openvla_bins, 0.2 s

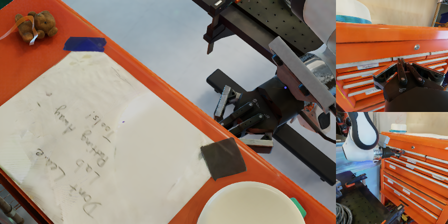R 65 49 721, -85 50 -16, -52 -76 40, 9. Camera 874, 0 -47 -88

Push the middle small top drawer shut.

129 127 129 128 129 129 25
